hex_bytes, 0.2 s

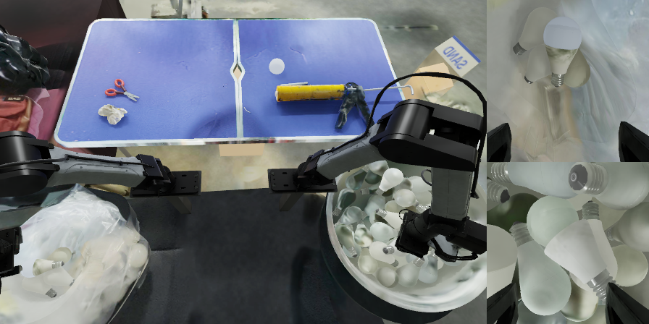R 497 742 90, 19 97 -12, -51 0 -86, 61. L -610 739 41, -21 98 -6, -31 -1 95, 73. Camera 938, 2 91 41, 100 -2 0

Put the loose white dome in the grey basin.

8297FE77A82680E7AE5D98008008008008008003FE
